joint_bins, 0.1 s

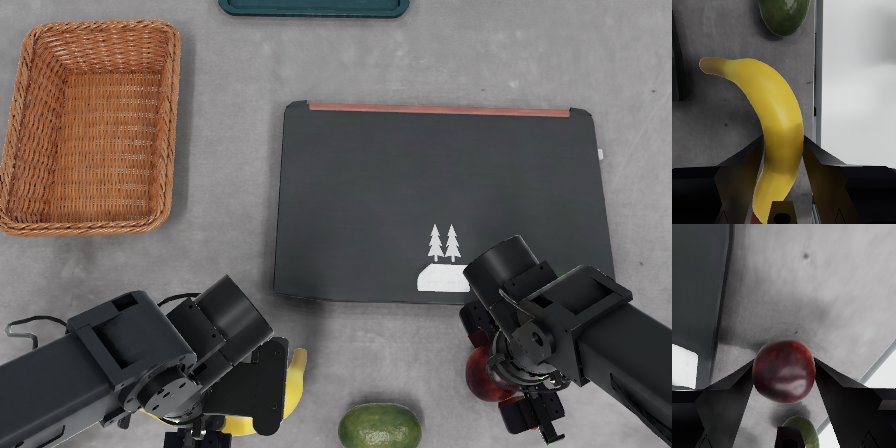R joints 30 79 44 -48 0 100, 198 -189 29, 7 6 -100, -94 -33 -8, 61. L joints -52 80 55 -58 4 43, 148 102 76, 1 -13 -99, -100 6 -2, 39. Camera -3 -4 848, 42 -2 -91, -1 -100 1

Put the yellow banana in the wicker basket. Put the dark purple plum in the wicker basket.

129 122 139 115 128 126 138 135 124 133 123 129 121 71
